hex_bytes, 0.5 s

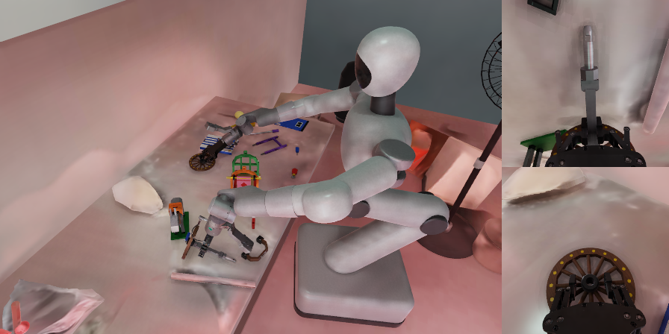R -234 984 1175, -79 50 -34, -39 0 92, 41. L -170 971 652, -33 94 9, -25 1 -97, 12. Camera 1016, 0 66 75, 100 0 0

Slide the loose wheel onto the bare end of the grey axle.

7FA802850800800800815800800800800800800FFF
